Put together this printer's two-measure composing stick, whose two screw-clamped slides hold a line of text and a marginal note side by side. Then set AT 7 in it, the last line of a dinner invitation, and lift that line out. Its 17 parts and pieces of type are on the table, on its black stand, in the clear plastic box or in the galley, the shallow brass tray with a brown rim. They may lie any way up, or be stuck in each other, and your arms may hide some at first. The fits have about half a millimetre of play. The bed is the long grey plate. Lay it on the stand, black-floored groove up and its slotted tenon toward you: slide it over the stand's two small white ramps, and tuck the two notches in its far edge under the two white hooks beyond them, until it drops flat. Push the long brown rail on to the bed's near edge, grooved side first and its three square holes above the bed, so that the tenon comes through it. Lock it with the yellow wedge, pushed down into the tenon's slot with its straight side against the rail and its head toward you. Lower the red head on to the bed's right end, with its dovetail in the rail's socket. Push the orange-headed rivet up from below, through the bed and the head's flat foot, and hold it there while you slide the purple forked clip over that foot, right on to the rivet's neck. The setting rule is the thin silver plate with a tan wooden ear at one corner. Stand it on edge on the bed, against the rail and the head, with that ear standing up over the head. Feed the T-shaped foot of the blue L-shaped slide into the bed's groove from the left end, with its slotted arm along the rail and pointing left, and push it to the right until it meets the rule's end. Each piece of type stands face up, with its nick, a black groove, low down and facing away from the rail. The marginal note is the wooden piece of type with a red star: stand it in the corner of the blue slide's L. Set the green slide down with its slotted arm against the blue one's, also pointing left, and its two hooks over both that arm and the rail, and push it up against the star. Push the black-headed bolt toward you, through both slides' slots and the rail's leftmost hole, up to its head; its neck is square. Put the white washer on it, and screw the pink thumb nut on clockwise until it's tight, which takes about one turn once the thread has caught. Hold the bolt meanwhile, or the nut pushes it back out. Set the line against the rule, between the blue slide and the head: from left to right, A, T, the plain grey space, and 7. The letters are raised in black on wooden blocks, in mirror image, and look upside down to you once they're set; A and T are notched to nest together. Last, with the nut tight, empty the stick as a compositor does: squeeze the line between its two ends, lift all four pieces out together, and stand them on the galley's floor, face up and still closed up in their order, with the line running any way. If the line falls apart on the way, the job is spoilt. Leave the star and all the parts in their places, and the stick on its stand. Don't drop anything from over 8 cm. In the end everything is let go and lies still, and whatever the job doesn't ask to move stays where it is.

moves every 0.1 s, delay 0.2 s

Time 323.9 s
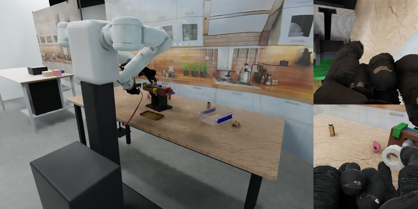C519 R466580572560489579535415461027e503499504 L492579592516594471598480491000e389506578

hold
L501500501
L501500502
L502501501
L502501501
L501502500
L500503500
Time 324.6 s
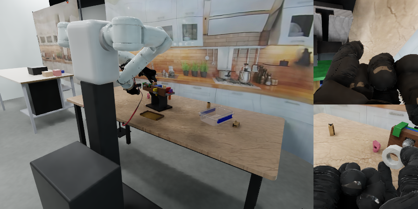C519 R466580572560489579535415461027e503499504 L493579593516594470598480491000e390506577

L500504499
L501504500
L500505500
L500505500
L499503500
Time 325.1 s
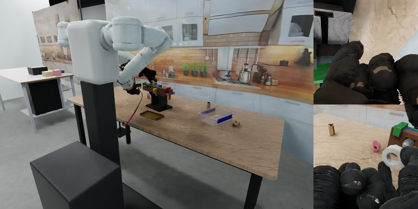C519 R466580572560489579535415461027e503499504 L493581593516594470598480491000e390507577

L499501499
L498500499
L498500499
L498500500
L498500500
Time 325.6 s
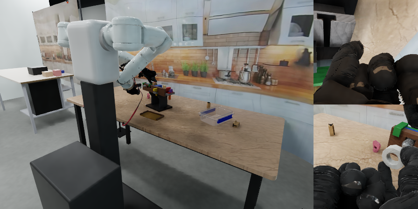C519 R466580572560489579535415461027e503499504 L492581592516594470598480491000e390507577

L498499500
L498499500
hold
hold
hold
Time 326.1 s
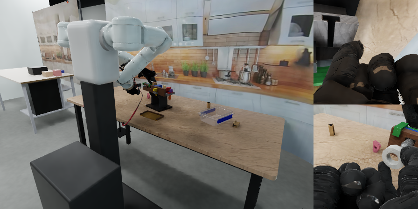C519 R466580572560489579535415461027e503499504 L491581592516594470598480491000e389506577

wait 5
L499499500
hold
L498499500
L498499499
L498499500
L498499500
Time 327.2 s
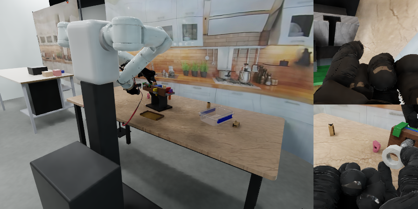C519 R466580572560489579535415461027e503499504 L491581592516594471598480491000e388506578

L498499499
L498499498
L498499499
hold
hold
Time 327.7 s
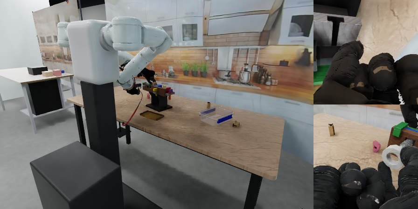C519 R466580572560489579535415461027e503499504 L490580592516594471598480491000e387506578

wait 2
L499500499
hold
L498500499
L498500499
L498500499
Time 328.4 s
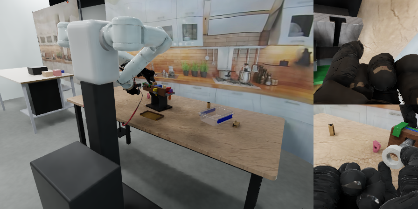C519 R466580572560489579535415461027e503499504 L489580592516594470598480491000e386506578

L498500499
hold
hold
hold
hold
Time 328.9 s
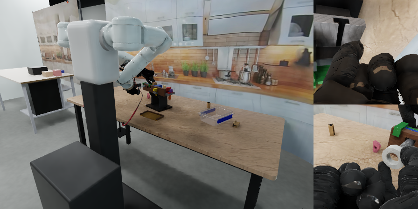C519 R466580572560488579535415461027e502498504 L489580591516594470598480491000e385505578

R500500501
R501500502
R502501502e491489505
R503501502500500499490e488487507
R502499504
R502500503
R502501502
R503500502e494493503
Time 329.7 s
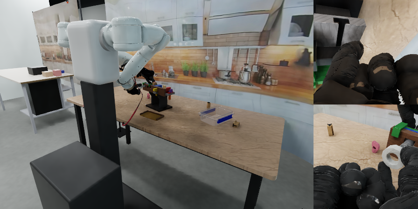C519 R467581573560488579534415461027e500495506 L489580591516594470598480491000e385505578

R503500503e493491503
R503498504
R503500503
R503500502
R503500502
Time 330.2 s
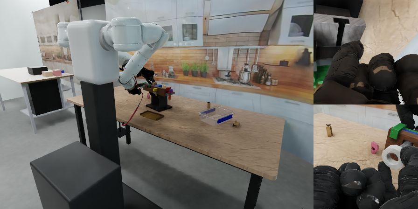C519 R469581574560488579534415461027e498493507 L489580591516594470598480491000e385505578

R503500502
R502500501
hold
hold
hold
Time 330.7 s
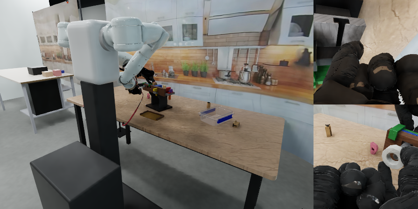C519 R469581575560488579534415461027e498493507 L489580591516594470598480491000e385505578

R502500500
R502500500499499499490
R502501500
R502500500
R502501501
R502501502
R503500502
R504500502
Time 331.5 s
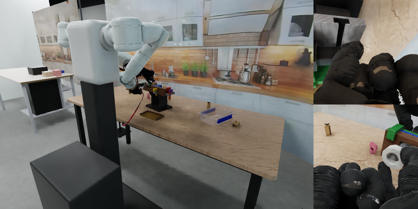C519 R471581575559488580534414462027e498492506 L489580591516594470598480491000e385505578

R504500503
R504500503
R504499503
R504499503
R503500502
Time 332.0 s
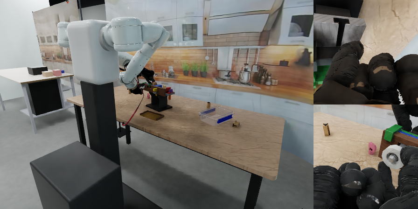C519 R472581577559488580534414462027e499492506 L489580591516594470598480491000e385505578

hold
hold
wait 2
R502500501
R504500503
R506499504
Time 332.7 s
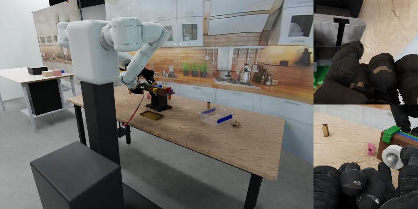C519 R473581577559488580534414462027e499491506 L489580591516594470598480491000e385505578

R506499504501499500490
R504500503
R504500502
R502499502
R502499502
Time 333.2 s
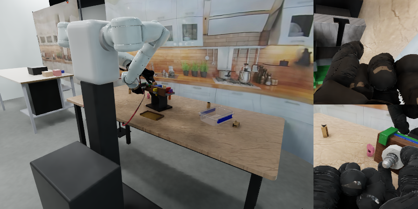C519 R475581579558488580535414462027e499491506 L489580591516594470598480491000e385505578

hold
Re503503499
Re503503499
hold
hold
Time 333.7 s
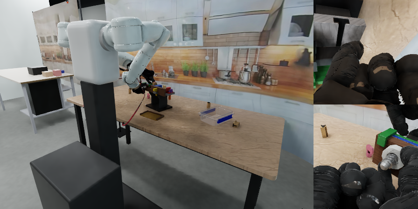C519 R475581579558488580534414462027e500491506 L489580591516594471598480491000e385505578

hold
R498499501500500500518
R496498502500500500518
R496498502500500500514
R497499501
R497500498
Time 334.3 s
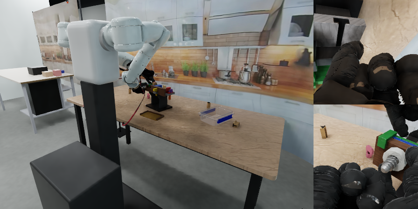C519 R475580580559488580534414462037e500491506 L489580591516594471598480491000e385505578

R495500496
R490499493
R486500490
R489501492
R490501493
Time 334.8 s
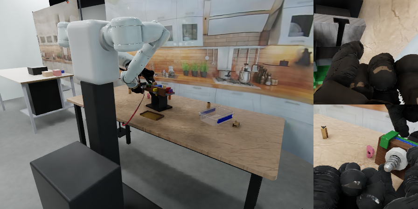C519 R472579578559487580534414461037e499491506 L489580591516594471598480491000e385505578

R491500493
R490500493
R491501494
R491501494
R491500494
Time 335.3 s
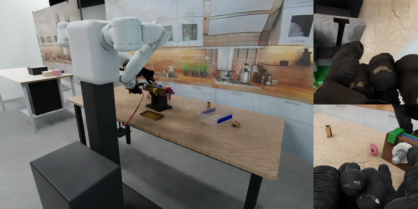C519 R469579575559487580534414461037e499492506 L489580591516594471598480491000e385505578

R491500494e494498503
R494501496e494497503
R497500499
hold
hold
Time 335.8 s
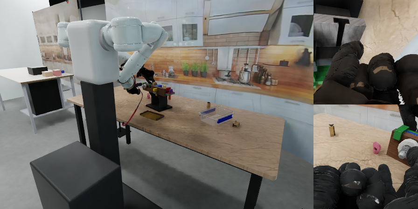C519 R467579573559488580534414462037e498492507 L489580591516594471598480491000e385505578

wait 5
R498494496499505506500 L501495510501498501500
R497489492498511513500 L502490521502495502500
R497486494498512515500 L500498529504491503514
R498489494498511513500e509493495 L497510531506489504507
R498492496499508510500e503492498 L496513523504491504500
R498489498499508510500 L495515521504489504500
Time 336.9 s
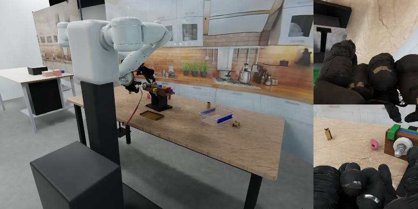C519 R466576569572503569543420459038e502491505 L488581602515596478599485501006e386505578

R499488496498511513500 L495518526507486505506
R499491499499507509500 L496512515504492503506
R501492500499507510500 L496512515503492503511
R503492498497511514500 L495516525506487505511
R505491502498512515500e512497492 L493520528507486506505
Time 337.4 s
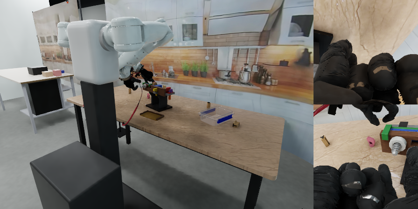C519 R465572568579519559551427455038e506490502 L486587612511599488598491519012e386506578

R506493505498512514500e511499493 L494521526506487505500
R506494505499508508500 L496515518504491503500
R506495507499509510500 L496515518503493503500
R507499506497512514500 L495518526504491504500
R510497509498513515494 L496513517503494503500
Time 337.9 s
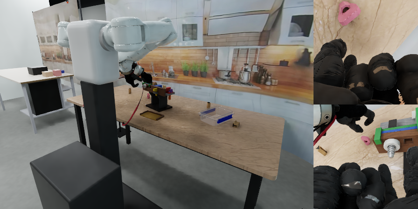C519 R467569569582539542557436448038e511490499 L483596625504600499593496537016e390509577

R509498508498513515494 L499505504e501507498
R509499508497513516495
R508499508497513516500
R509499508498514515500
R508499508498514515500
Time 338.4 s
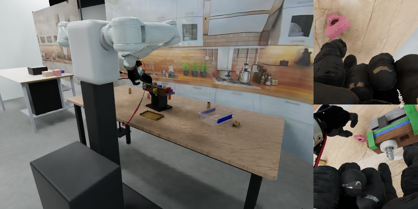C519 R471569573574565519560451436031e516493495 L482599629502600502591498542016e393512576

R509500508497513515493
R509500509497513515493
R509500508498514515495
R508501508498513516500
R509501508497513516495
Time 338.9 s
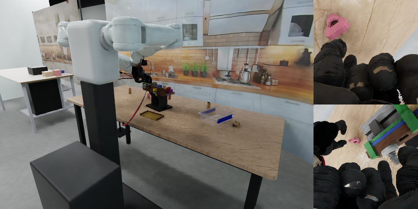C519 R474569576558581502556462426021e519496492 L482599629502600502591498542016e393512575

R510501508497514515500
R509501508497513515500
R509501508497513515500
R510501508497514515495e503516494
R509501508497513515495e503516494
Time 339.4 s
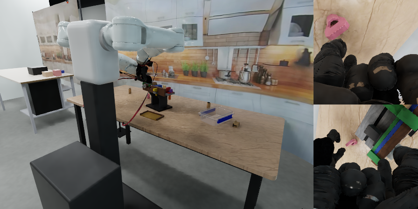C519 R477569579532594487547472416015e521501490 L482599629502600502591498542016e393513575

R509503507497513516492
R509503508497513515495
R510503508497514515500
R510502508497514515500
R511503508497513515500
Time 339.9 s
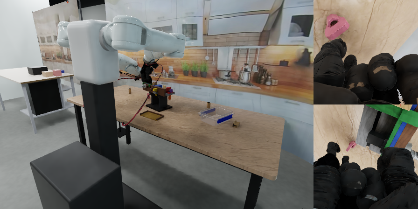C519 R480570583501597478533479408000e522507488 L482599629502600502591498542016e393513575

R511503509497513515500
R511504509497514515500
R510504509497514515500
R510505509497513516500
R510506509497513516500
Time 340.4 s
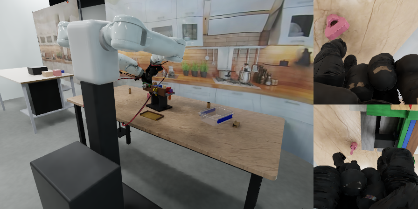C519 R484571588469592476517480403000e521512487 L482599629502600502591498542016e393513575

R509510508497511513500
R507512507498509510500
R504511505499507508500
R502510502499504504500
R501509500
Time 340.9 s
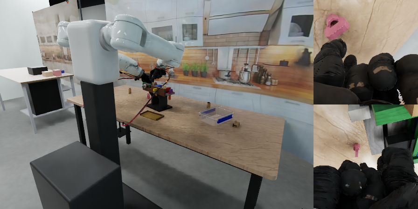C519 R488575592446582480504479402000e519516487 L482599629502600502591498542016e393513575

R500508500
R501509499
R500509499
R500507499
R500505499
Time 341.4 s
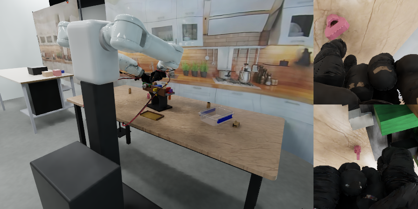C519 R488578592445582481502479402000e518518487 L482599629502600502591498542016e393513575

R501503499
R500502499
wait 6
L500510500
L499519500500501500500
L500520498
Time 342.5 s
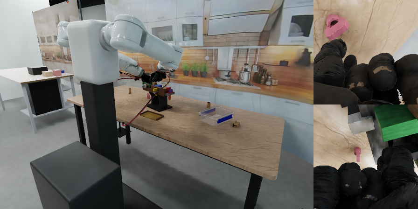C519 R488579592445581481502478402000e518519488 L482601630502600502591497542016e394514575

L500517499
L501513499499501500500
L500512498
L500508499
L500507499
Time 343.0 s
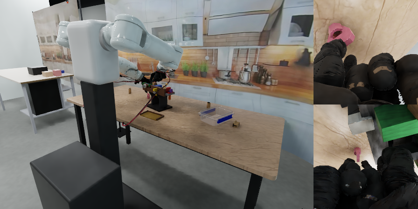C519 R488579592445581481502478402000e518519488 L481608630502600501591498541016e397518573

L501507499
L501508498
L501507498
L501507499
L501504499500501500494
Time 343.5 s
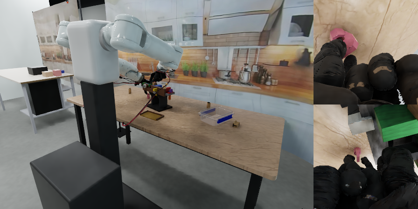C519 R488579592445581481502478402000e518519488 L481612630502600501591498541016e400520571

L501502498500501500494
hold
hold
hold
hold
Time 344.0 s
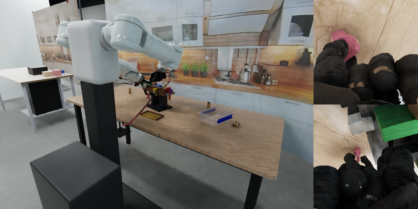C519 R488579592445581481502478402000e518519488 L481612630502600501591498541011e400521571

L501500499500500500496
hold
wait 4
L500500500500500500496
hold
hold
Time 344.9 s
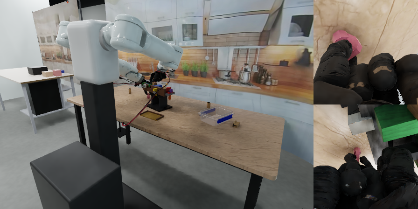C519 R488579592445581481502478402000e518519488 L481612629502600501591498541007e400520571

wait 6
L500491500
L500483500
L500477502
L501476502
L501484502
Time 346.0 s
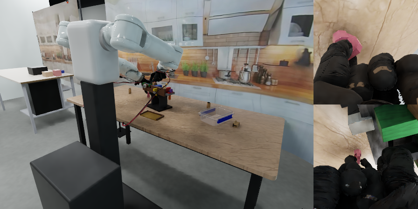C519 R488579592445581481502478402000e518519488 L481608629501600501591499540007e398518573

L501493502
hold
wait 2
L502484497497497493498
L504469494494494487498
L504464498494492485498
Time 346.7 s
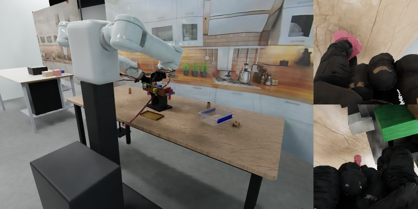C519 R488579592445581481502478402000e518519488 L482602628505600499591495542007e393515575

L505466500494492484498
L504466501494492484498
L502467503494492485498
L501466506494492485498
L501466508494491485498
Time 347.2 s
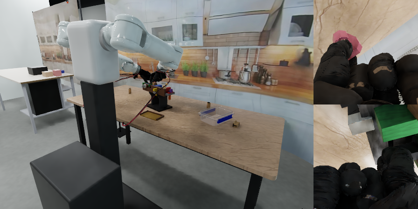C519 R488579592445581481502478402000e518519488 L485584628534594491579477556007e380512576

L498465510495491485498
L497465511496491484498
L494464514496491485498e481506495
L492465514495491485498e482506495
L490465516495490484498
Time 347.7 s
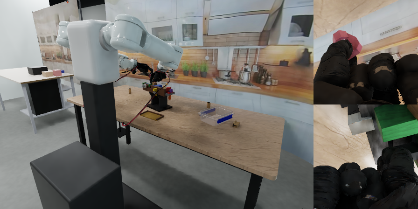C519 R488579592445581481502478402000e518519488 L485565634560579491560463571007e371511575

L488467517496490486498
L486466518496490486498
L484465518496490485498
L482467519496489485498
L480468519496489486498
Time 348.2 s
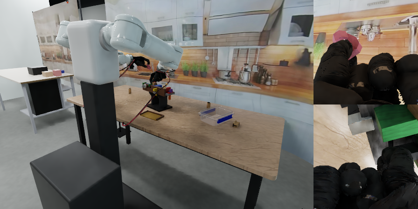C519 R488579592445581481502478402000e518519488 L479546643581558498534456583006e363512573

L478469518496490486498
L477469519496489486498
L475472519496489487498
L474473518496489486498
L471476519495489486498e489505493
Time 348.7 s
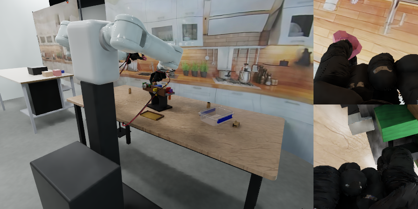C519 R488579592445581481502478402000e518519488 L466528654594533514501459591006e356512571

L471478517495489487498e489505493
L470481516495489487498
L472484514495490488498
L482491509496494493498
L480492508496494492498
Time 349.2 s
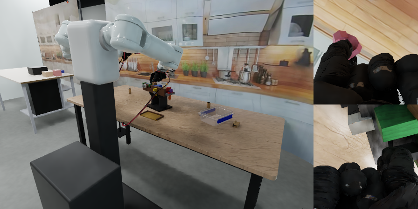C519 R488579592445581481502478402000e518519488 L452518662595513529476470592006e351513569

L473490511494490488498
L481494508497493493498
L483496506496494493498
L475496508493491489498
L470497508492490488498
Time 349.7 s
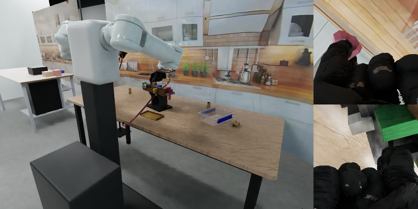C519 R488579592445581481502478402000e518519488 L443514666592501540461483590006e348513567

L472501506492491488498
L484502504496495493498
L487504502496496494498
L484506502494494493498
L485506501494495493498
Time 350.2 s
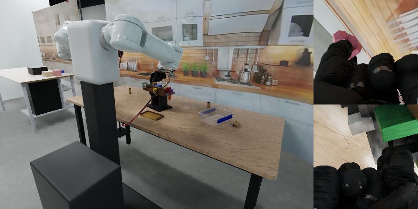C519 R488579592445581481502478402000e518519488 L431515669584491553447502585006e345513565

L492503500496497496498
L494503500497498497498e499505497
L494505499497498496498e499506497
L494508499496497496498
L495506499497498497498
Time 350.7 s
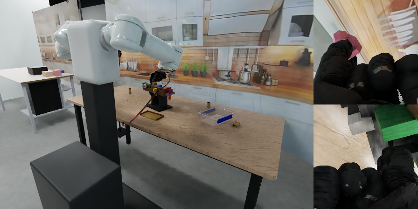C519 R488579592445581481502478402000e518519488 L425517670580488559442514580006e344514564

L496504499497498497498
L494505499497498497498
L495504499498498497498
L497502500
hold
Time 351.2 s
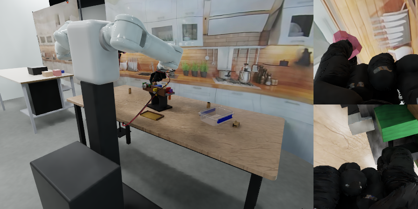C519 R488579592445581481502478402000e518519488 L423520669576487563440522577006e343515563

hold
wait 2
L494510498494497495498
L488520495489495490498
L490526491487495490498
L491528489486495490498
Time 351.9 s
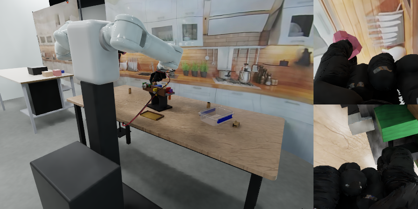C519 R488579592445581481502478402000e518519488 L420526668572487568439537571006e342515562

L495529486487496490498
L497531485487497490498
L499520490492498494498
L500518489492499495498
L502525485489498492498
